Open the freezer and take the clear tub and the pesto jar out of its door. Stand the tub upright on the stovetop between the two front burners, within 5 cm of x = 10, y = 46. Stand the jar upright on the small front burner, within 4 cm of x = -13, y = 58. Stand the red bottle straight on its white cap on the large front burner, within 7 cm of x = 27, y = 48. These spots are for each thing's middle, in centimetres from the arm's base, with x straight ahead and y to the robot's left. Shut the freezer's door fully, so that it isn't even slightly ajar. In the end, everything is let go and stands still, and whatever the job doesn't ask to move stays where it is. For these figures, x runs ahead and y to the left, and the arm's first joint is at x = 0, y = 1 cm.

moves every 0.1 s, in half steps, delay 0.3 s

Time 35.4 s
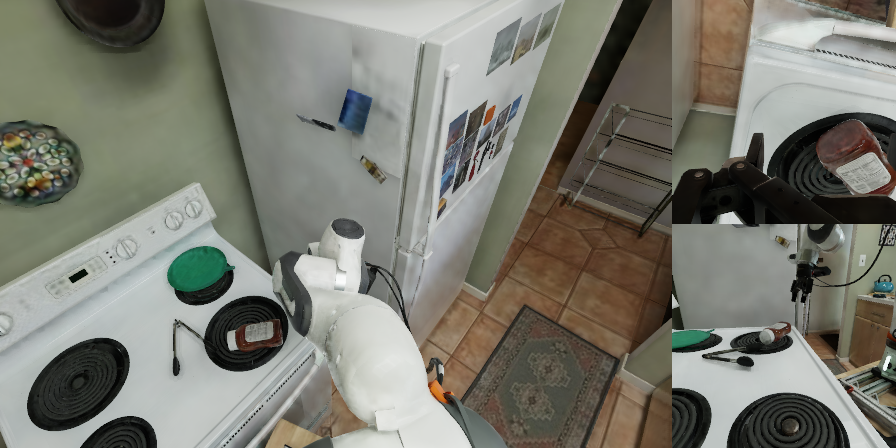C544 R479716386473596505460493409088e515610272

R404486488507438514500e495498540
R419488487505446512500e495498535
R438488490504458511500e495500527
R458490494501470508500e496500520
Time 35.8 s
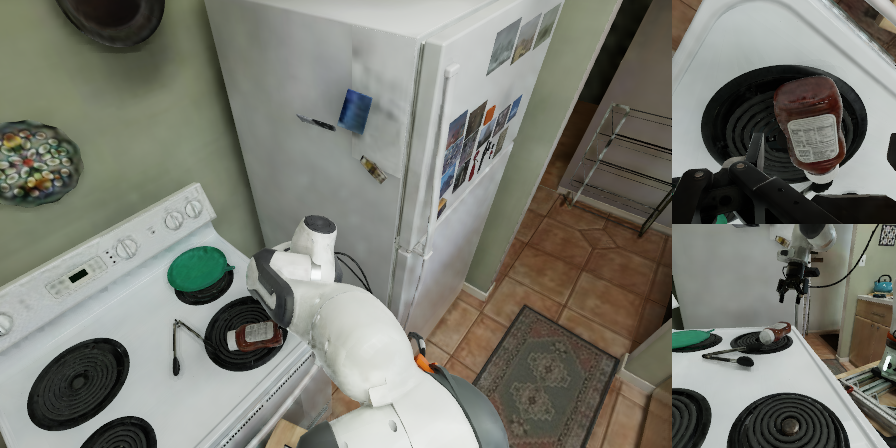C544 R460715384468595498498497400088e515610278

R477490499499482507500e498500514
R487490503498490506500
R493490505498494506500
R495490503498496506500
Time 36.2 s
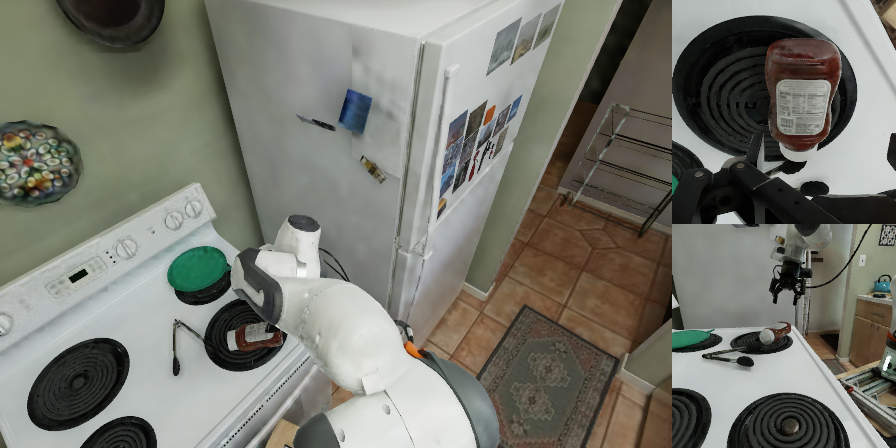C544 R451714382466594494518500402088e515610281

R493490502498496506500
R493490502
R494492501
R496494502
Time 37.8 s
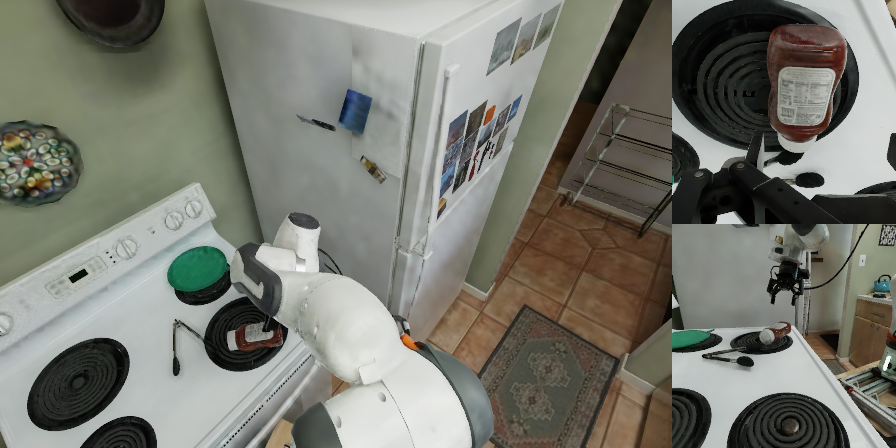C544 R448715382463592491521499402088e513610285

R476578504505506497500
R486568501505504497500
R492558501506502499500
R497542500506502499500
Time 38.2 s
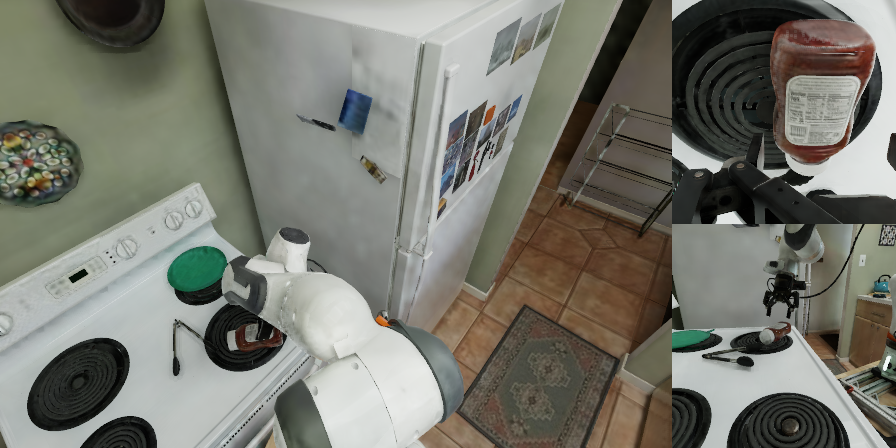C544 R443726383463592491518498402088e509610291

R500536500506502499500
R501530498507502498500
R500528497507502498500
R500528497506502499500
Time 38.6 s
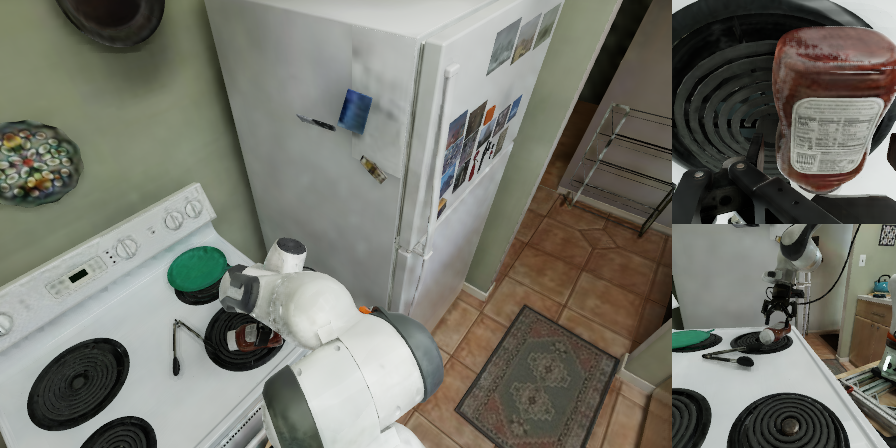C544 R440735383463593491517497402088e504611297

R500526497506502499500
R500526497506502499500
R501526496507502498500
R501522496507500498500
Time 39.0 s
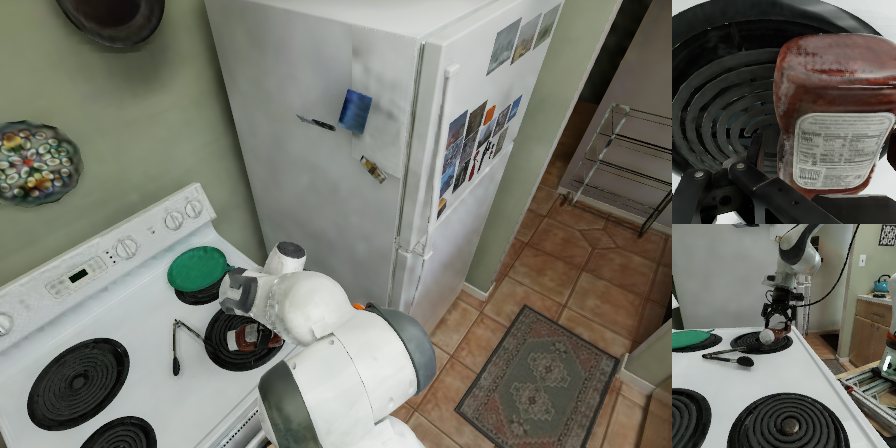C544 R440739383463593491517497402088e503612299

R501516496507500498500
R503510497506500499500
R503508497506502499500
R504506498506502499500
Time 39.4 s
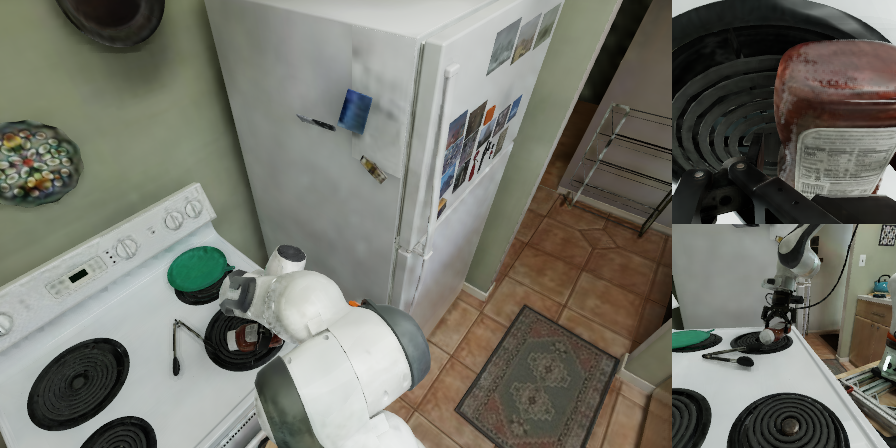C544 R440741383463593491517497402088e502612300

R504506498507502498500
R504504495
R504502495
R504498495
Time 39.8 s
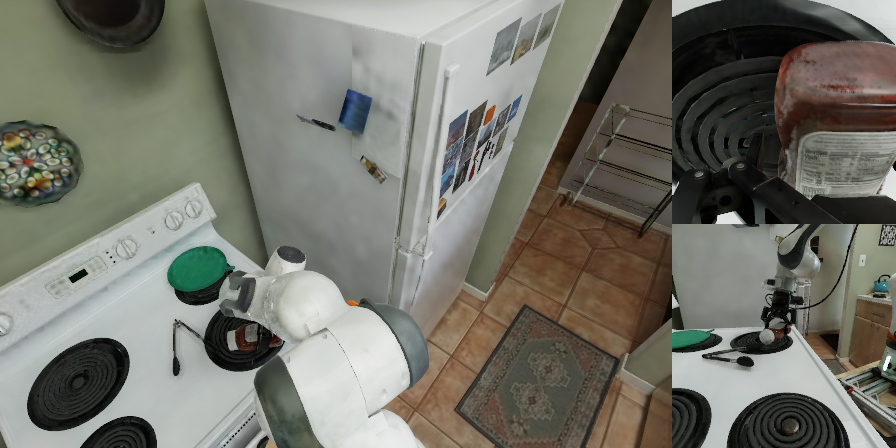C544 R439742384463593492517498401088e501612300

R504494498
R504492498
R504492498
R503494497
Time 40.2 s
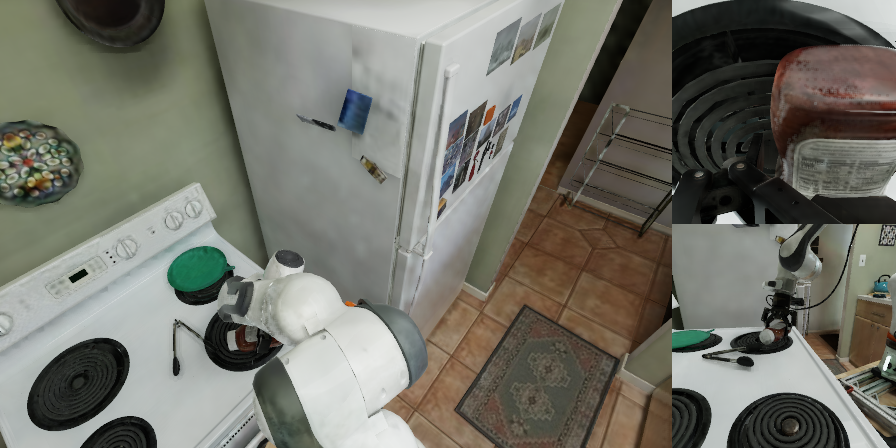C544 R439743383464593494517500401088e501612300

R501496498
hold
hold
hold
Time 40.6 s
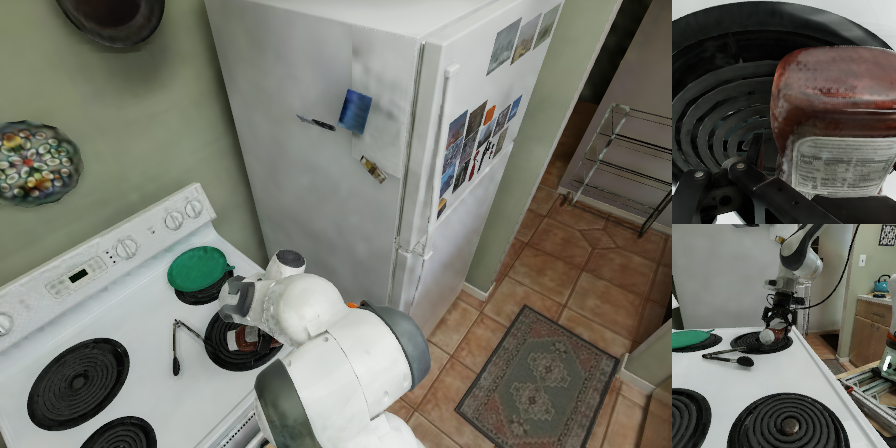C544 R440742383464593494517501401088e502612300

hold
R500502500497500500460
R500502500497500500460
R500502500497500500460
R500502500498500499460
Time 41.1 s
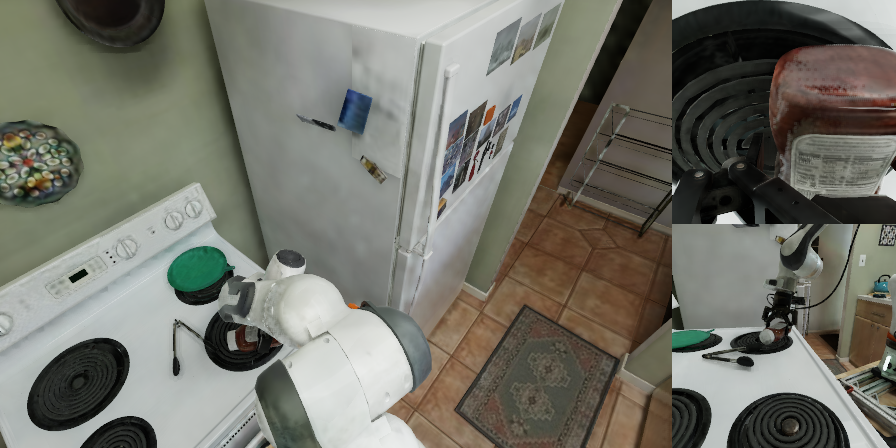C544 R440742383464593495517501401087e502612299

R500502500498500499460
R500502500498500499460
hold
hold
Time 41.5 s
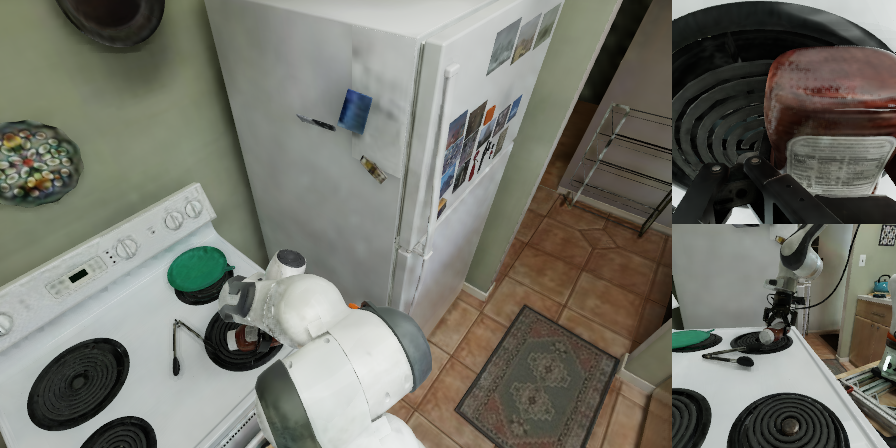C544 R440742383464593494517501401075e502612299

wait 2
R500470500503498484490
R502438501508496468490
R498422506515494457490
R491410508519494456490
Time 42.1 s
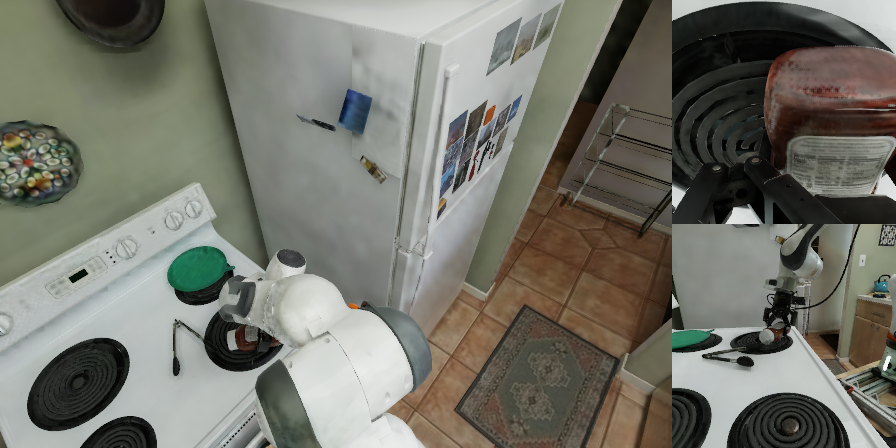C544 R440742383465593494516500401075e502612299

R486420514520494457490
R486432520520494457490
R485446524520494454490
R483454527520494454490
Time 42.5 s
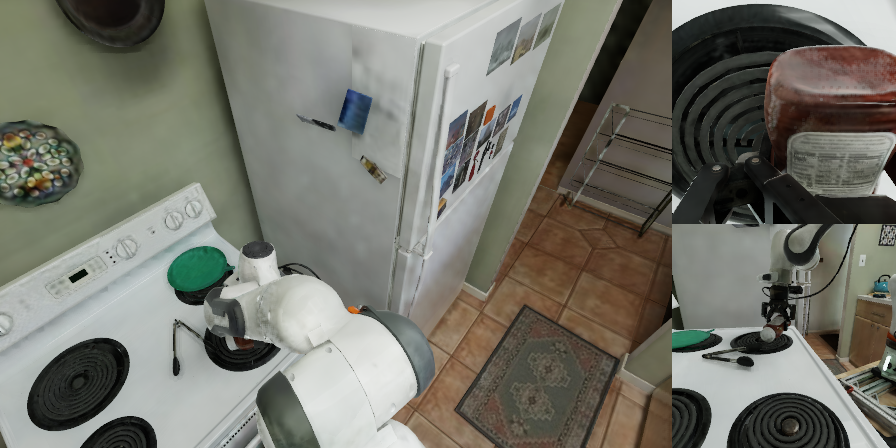C544 R441736383488599497520500402075e503611296

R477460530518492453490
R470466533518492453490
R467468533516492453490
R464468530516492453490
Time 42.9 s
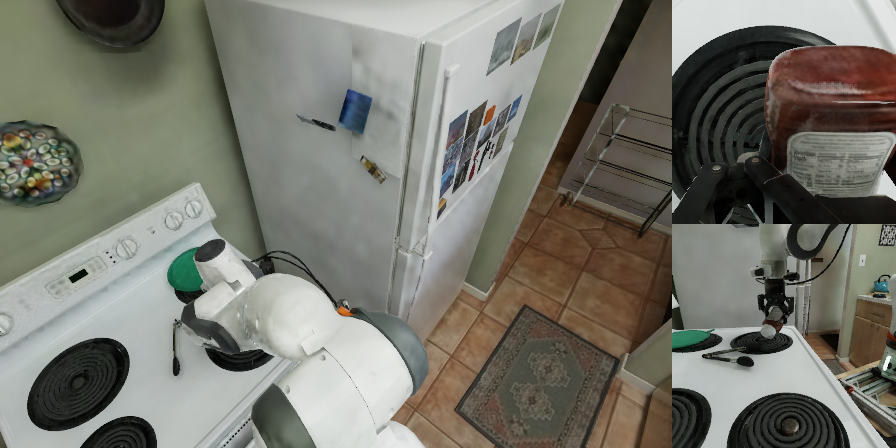C544 R442729384514599507524503403075e501611295

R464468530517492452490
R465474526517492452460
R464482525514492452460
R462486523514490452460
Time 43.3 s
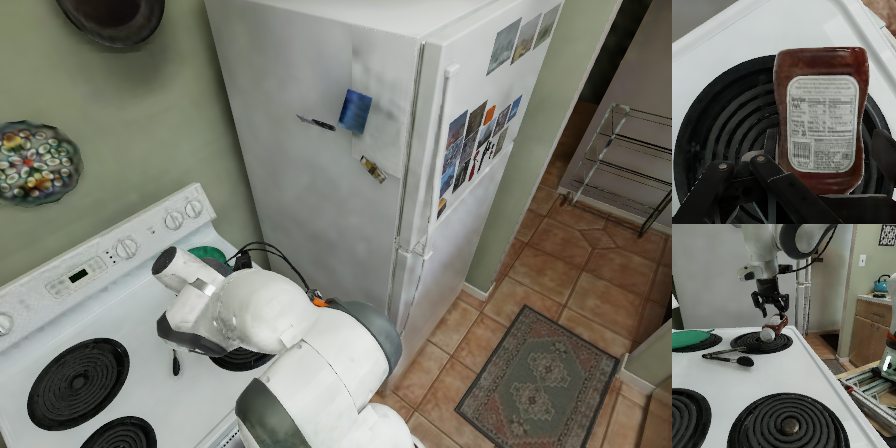C544 R441725386535592515528505404070e495613299

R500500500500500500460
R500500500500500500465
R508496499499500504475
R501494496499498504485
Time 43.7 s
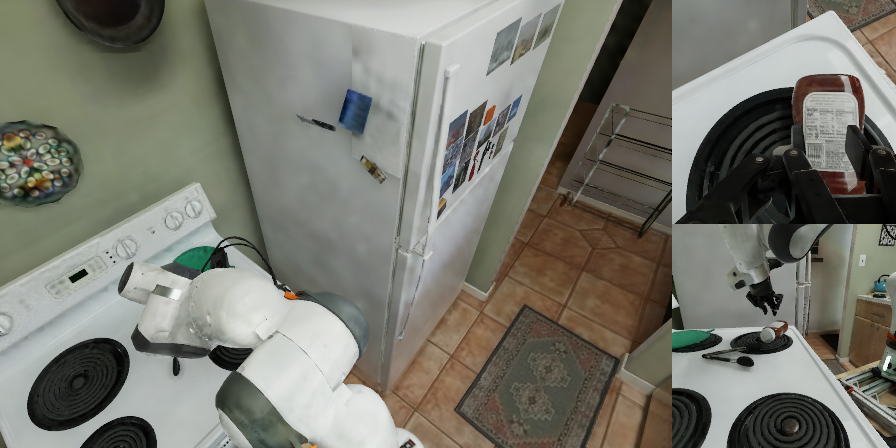C544 R440720390558577525533505406031e487617305

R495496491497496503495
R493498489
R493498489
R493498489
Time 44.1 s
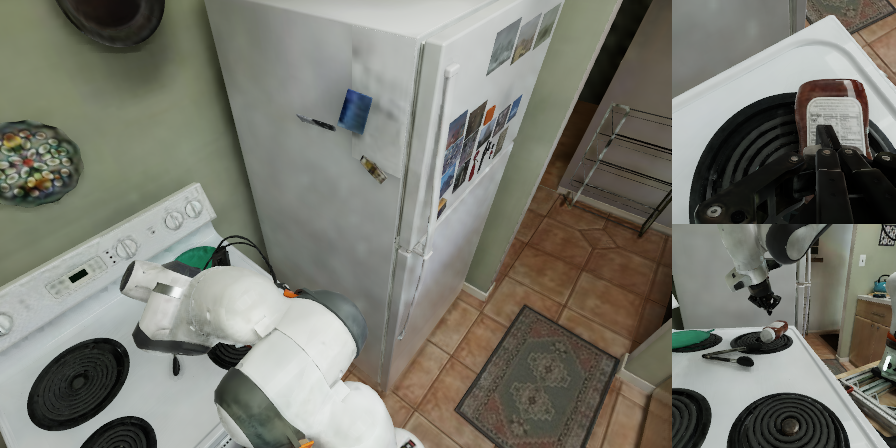C544 R442720391559577524531505405000e486617306

R496498489493494518514
R502498488487494531511
R509496489483496543519
R518492494480496549510
R521492494481496551519
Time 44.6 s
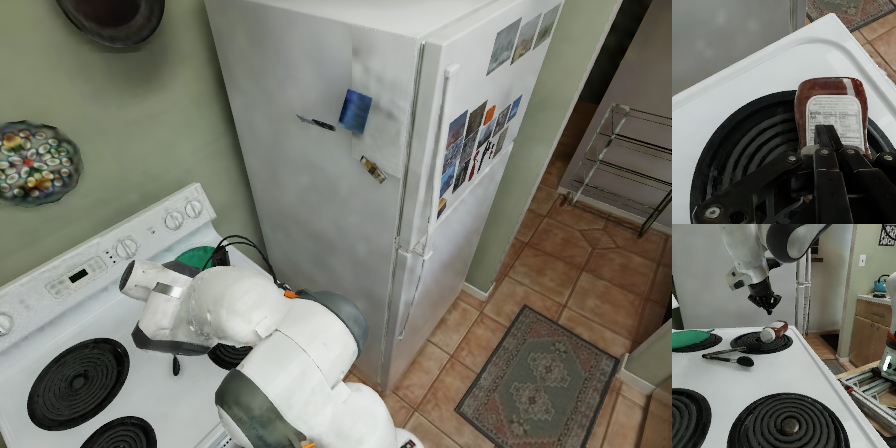C544 R441720391558578524531505405002e487617306

R519494493482496553511
R515496492482494553520
R513498490482494553511
R512498492482494553521
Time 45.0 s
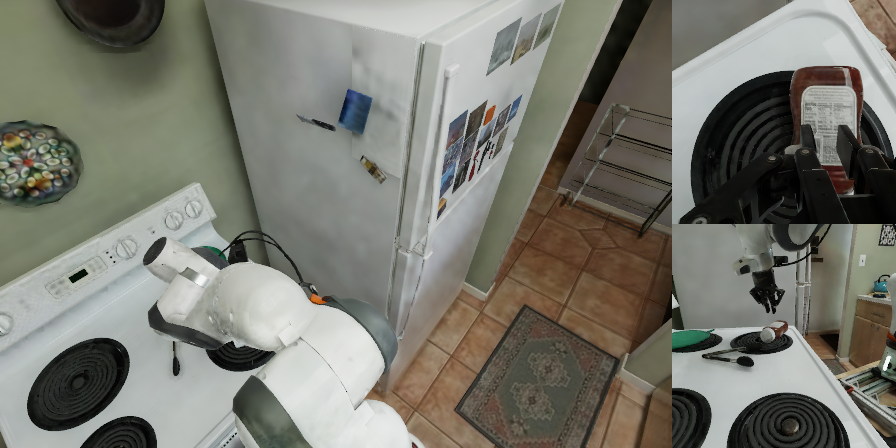C544 R442718390538591515531503405028e495613300

R512496495483496551512
R513496497485496553522
R511494499485496553513
R511494499486496551522
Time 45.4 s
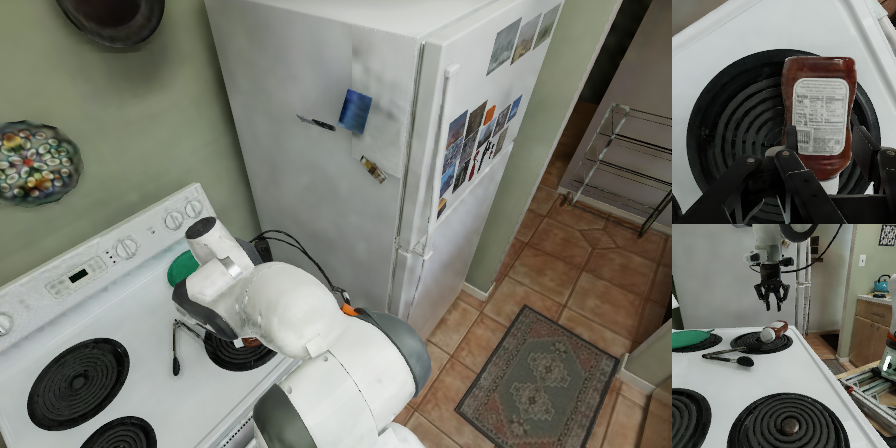C544 R445717389513599505531500405049e503611294

R512492502486498551514
R510492503486498551522
R510492503486498551515
R507494504492498535510
